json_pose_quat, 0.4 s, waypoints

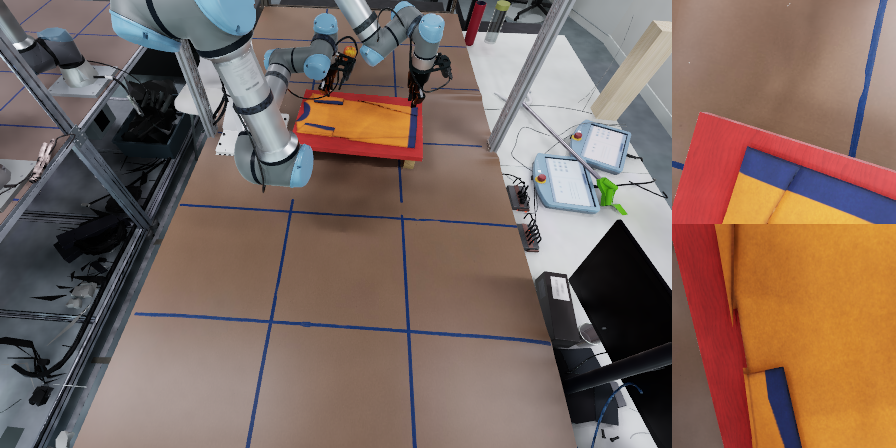R 303 83 170, 0 30 -95, -30 -91 -28, 33. L 631 31 171, 1 17 -99, 23 -96 -16, 33. Camera 400 -1130 979, -3 57 -82, 100 6 0
{"right": {"position": [0.303, 0.083, 0.170], "rotation": [0.149, -0.977, 0.148, 0.024], "gripper": 0.033}, "left": {"position": [0.631, 0.031, 0.171], "rotation": [0.084, -0.990, -0.113, -0.012], "gripper": 0.033}}

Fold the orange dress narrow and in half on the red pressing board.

{"right": {"position": [0.303, 0.083, 0.171], "rotation": [0.151, -0.977, 0.147, 0.023]}, "left": {"position": [0.699, 0.089, 0.186], "rotation": [0.083, -0.971, -0.189, 0.119], "gripper": 0.034}}
